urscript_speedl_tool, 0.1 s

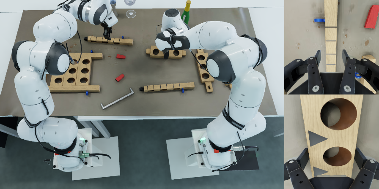R 131 1154 776, 0 100 0, -8 0 -100, 87. L -221 1089 866, 0 100 0, -10 0 -99, 52. Camera 1160, -1 92 39, 100 2 0

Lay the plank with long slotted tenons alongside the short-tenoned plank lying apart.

speedl(in_tool([-0.004, 0.000, 0.000, 0.00, 0.00, 0.00]), a=5) # right
rq_move(0) # right
speedl(in_tool([0.000, 0.000, 0.000, 0.00, 0.00, 0.00]), a=5) # left
rq_move(102) # left
